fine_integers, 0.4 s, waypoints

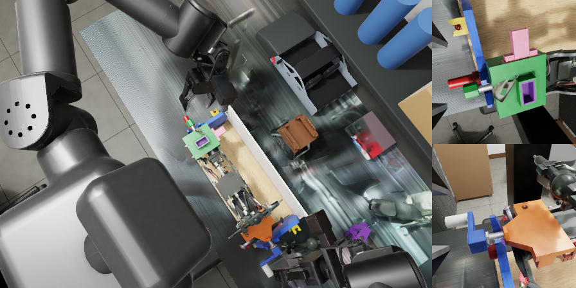R 214 -268 186, -64 18 -75, 72 -18 -67, 59. L 262 240 165, -46 -23 -86, -88 22 42, 65. Camera 157 -29 1026, 10 16 -98, 84 -55 0
21410,-26803,18650,-19736,-15291,5652,5876,26223,24002,16532,16869,-19951,-1748,6482

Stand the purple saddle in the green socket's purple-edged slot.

25094,-26787,19530,-24156,-11794,6768,6000,31215,24634,19503,12763,-20375,2009,10645
